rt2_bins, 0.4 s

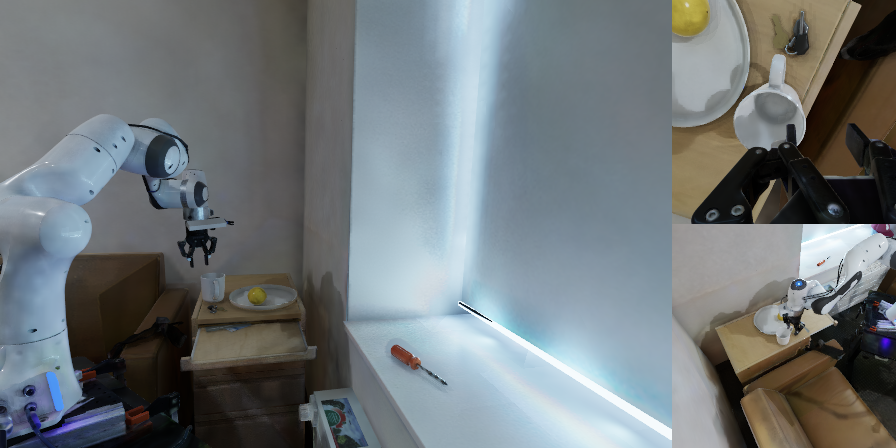R 625 419 201, 5 0 -100, -96 28 -5, 50. Camera -208 -849 550, 79 60 -13, 61 -79 2

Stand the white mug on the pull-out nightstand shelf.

0 133 131 126 128 128 128 109
